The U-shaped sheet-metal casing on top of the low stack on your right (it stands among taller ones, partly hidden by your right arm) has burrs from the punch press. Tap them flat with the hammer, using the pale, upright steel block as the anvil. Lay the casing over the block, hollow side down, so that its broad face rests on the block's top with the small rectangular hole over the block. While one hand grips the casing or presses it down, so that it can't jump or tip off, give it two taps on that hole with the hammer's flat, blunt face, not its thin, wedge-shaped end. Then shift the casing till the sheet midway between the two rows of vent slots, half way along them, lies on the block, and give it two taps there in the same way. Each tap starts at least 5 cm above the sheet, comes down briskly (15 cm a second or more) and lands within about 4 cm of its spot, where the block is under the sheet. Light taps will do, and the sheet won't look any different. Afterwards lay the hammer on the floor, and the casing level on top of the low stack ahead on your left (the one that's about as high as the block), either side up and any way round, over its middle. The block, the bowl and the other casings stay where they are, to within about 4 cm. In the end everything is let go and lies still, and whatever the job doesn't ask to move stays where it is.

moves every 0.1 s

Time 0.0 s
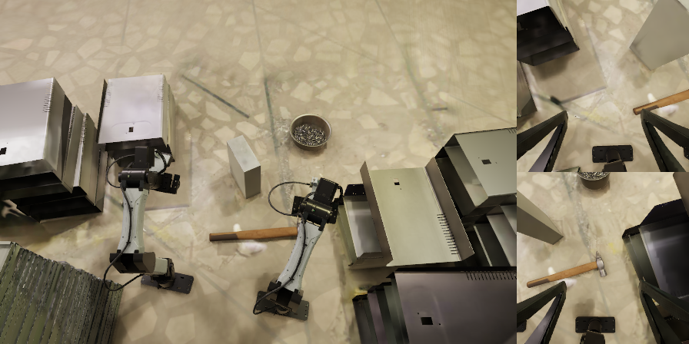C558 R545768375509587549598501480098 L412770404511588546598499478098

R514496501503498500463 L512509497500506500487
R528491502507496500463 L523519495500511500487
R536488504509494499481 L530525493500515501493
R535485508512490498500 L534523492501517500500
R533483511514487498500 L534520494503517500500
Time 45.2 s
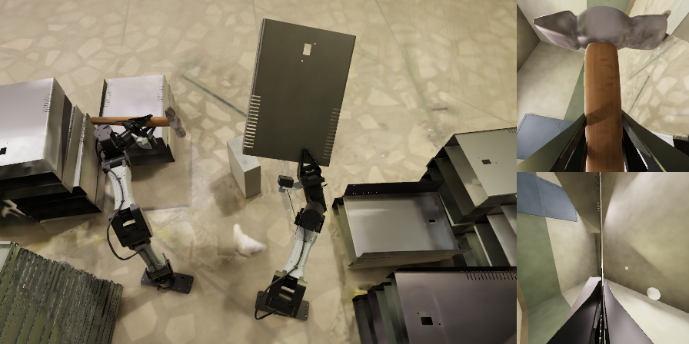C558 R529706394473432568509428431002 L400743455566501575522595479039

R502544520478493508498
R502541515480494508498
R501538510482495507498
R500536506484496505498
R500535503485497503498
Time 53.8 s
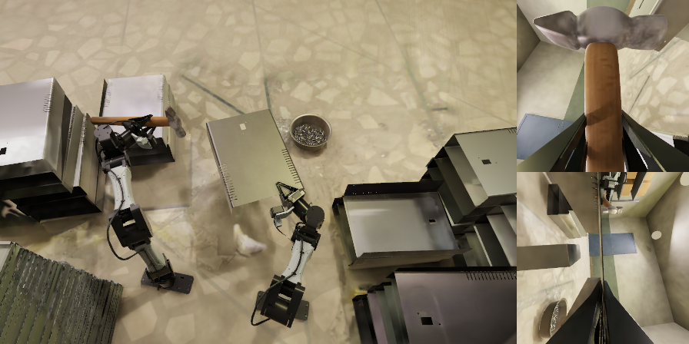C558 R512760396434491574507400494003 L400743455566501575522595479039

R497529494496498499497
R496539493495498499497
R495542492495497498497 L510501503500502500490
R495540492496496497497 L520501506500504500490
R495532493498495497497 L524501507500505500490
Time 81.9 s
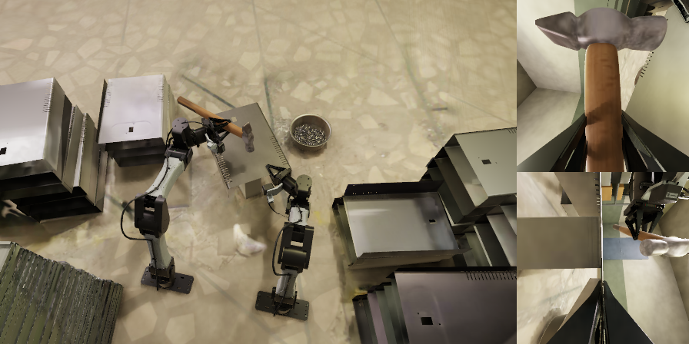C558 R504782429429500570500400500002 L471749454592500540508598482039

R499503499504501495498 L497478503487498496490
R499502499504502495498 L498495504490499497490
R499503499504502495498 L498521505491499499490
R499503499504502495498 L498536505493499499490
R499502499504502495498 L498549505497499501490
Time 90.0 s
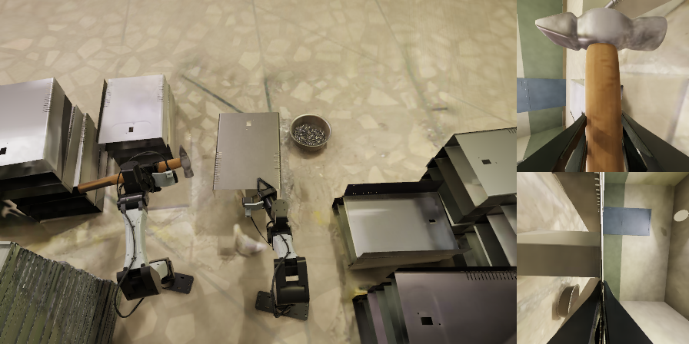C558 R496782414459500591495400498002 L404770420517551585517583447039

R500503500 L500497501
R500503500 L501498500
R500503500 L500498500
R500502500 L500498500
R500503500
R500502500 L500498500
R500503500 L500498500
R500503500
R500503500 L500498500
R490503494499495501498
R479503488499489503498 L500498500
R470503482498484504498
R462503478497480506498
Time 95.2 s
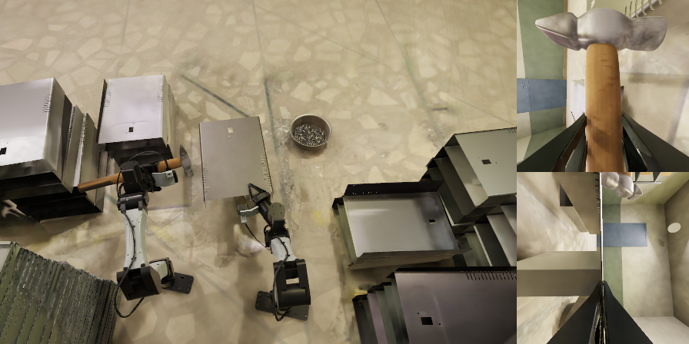C558 R487783408445500584499400499002 L404769420517550585516583447039

R533501516494519512498
R533501516494519511498
R530501515495517509498
R527501514496515507498
R524501513497513505498
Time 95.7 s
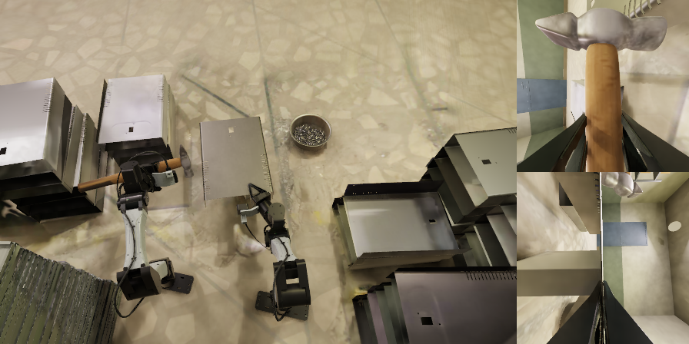C558 R487783408446500584499400499002 L404769420517550585516583447039

R521500511498512504498
R520501511498511504498
R520500511497512505498
R520500511497512506498
R520500511496512507498
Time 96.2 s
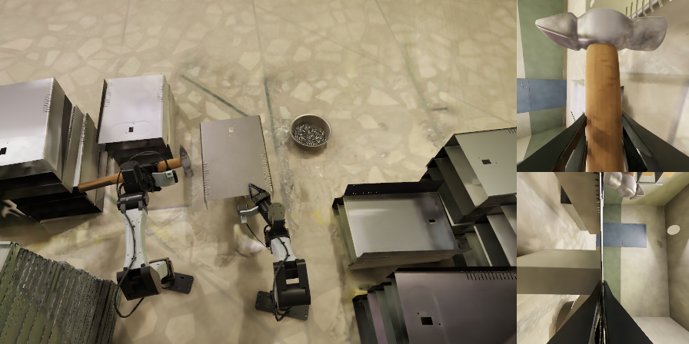C558 R487783408446500584496400497002 L404769420517550585516583447039

R520500511496512508498
R520500511496512508498
R520500511496512508498
R520500511496512508498
R520500511496512508498
R520500511496512508498
R521500511496512508498
R520500511496512508498
R520500511496512508498
R520500511496512508498
R500500500500500500498
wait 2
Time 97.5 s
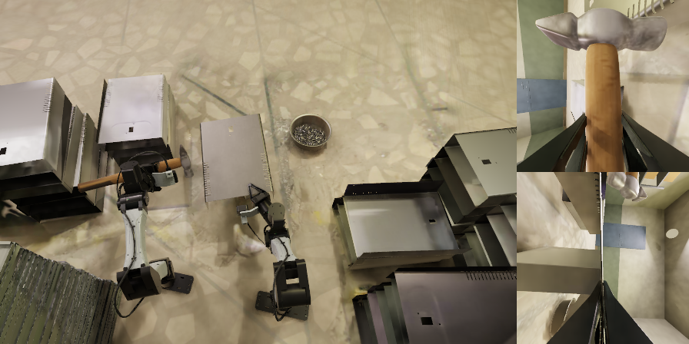C558 R487783408446500584491401494002 L404769420517550585516583447039

R504500502497502504498
R504500502496502506498
R504500502496502506498
R512494506498507509498
R521489510499512511498
R529483513500516513498
R537477516502520515498
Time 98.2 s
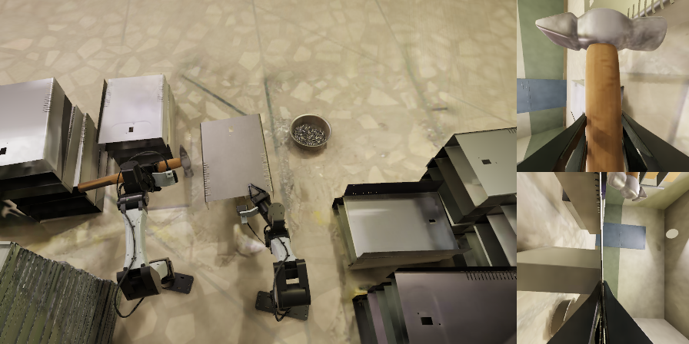C558 R487783408446500584492400495002 L404769420517550585516583447039

R545472518504525516498
R553467520506529517498
R559464521507532518498
R564461521509534518498
R558462518510531515498
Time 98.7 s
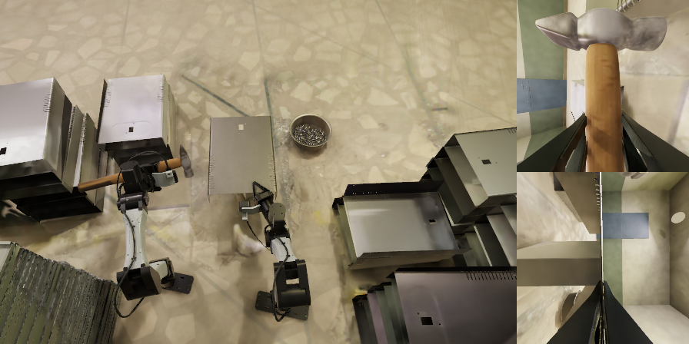C558 R493783411456500590500400499002 L404769420517550585516583447039

R550462515511526512498
R527470508508514510498
R505478503505502509498
R489485497503493508498
R479491494500488508498
R481491494500488508498
R474494491499484508498
R468498488497481508498
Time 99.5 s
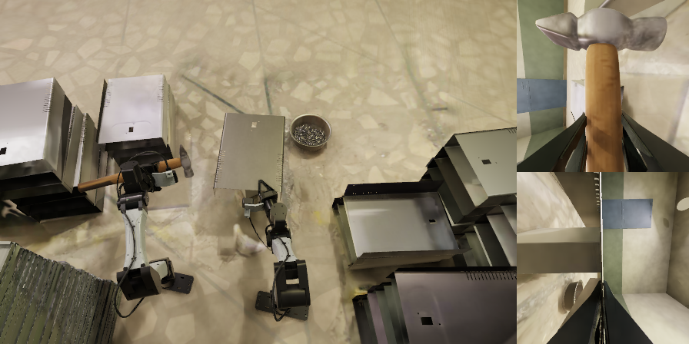C558 R497783412465500593500400500002 L404769420517550585516583447039

R464500486496478507498
R463502486496478507498
R466502487496480507498
R470501488496482507498
R473502490495485507498
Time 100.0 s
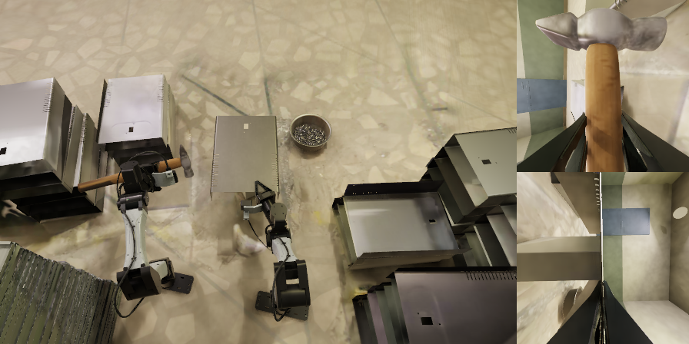C558 R494783411457500590500400500002 L404769420517550585516583447039

R475501491495486507498
R480501493495489507498
R483501494496491507498
R486501496496492507498
R489501497496494507498
R491501498496495507498
R494501500496497508498
R494501500496497508498
R494501500496497508498
R494501500496497508498
R494501500496497507498
R494501500496497508498
R494501500496497508498
R494501500496497508498
R494501500496497507498
R494501500496497508498
R494501500496497508498
R494501500496497508498
R494501500496497508498
R494501500496497507498
R494501500496497507498
R494501500496497508498 L501515496494501498490
R494502500496497508498 L501530491487501496490
R494502500496497508498 L502535490485501495490
R494502500496497508540 L503548486480501493490
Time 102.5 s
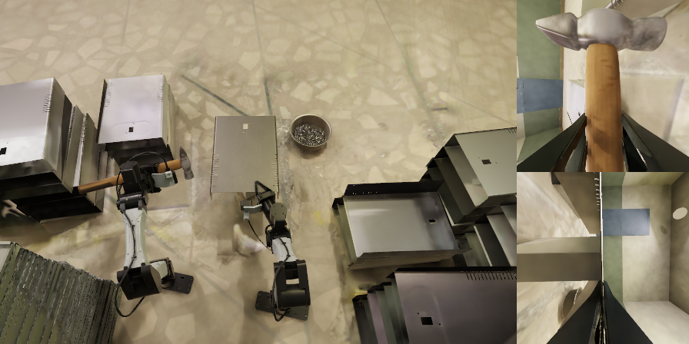C558 R494783411457501590500400501009 L404772419518554582518580443039

R494502500496497508540 L504556483476502492490
R494497500497497508540 L504555482477502492490
R495485501502498507540 L506562479474502491490
R496483501503498506540 L508567476472503490490
R499474502507500506531 L509562476474503490490
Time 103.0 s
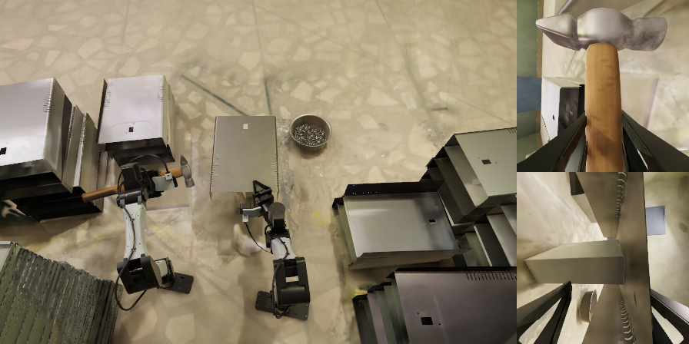C558 R492793410454513588502401515088 L403785417521567571523567430039

R501466503511501506514 L510564474473504490490
R502462504513501506505 L511565471472504489490
R503460505514502505500 L513559471473505489490
R503460505514502505500 L514562467471505487490
R503460505514502505500 L516564463470505486490
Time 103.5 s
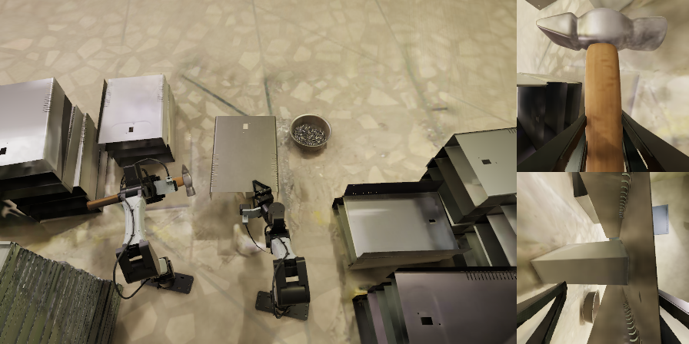C558 R491794409454514588502401517097 L402800415525579557527551418039

R503460505514502505500 L517559462471505486490
R503460505514502505500 L519562459469505485490
R503460505514502505500 L521562456468505484490
R503461505514502504500 L521556456470505484490
R505463500514501503500 L522558452468505483490
